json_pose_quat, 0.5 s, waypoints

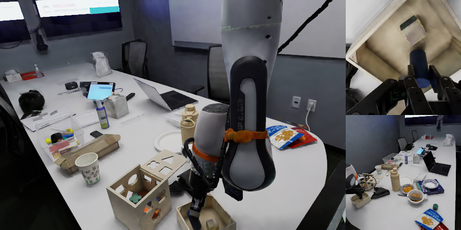R 359 222 70, 10 16 -98, -50 86 9, 26. Camera 37 523 613, 71 -56 -43, -65 -75 -10
{"arm": {"position": [0.359, 0.222, 0.070], "rotation": [0.072, -0.258, 0.961, 0.066], "gripper": 0.026}}

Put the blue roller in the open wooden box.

{"arm": {"position": [0.358, 0.223, 0.070], "rotation": [0.070, -0.256, 0.962, 0.066], "gripper": 0.000}}
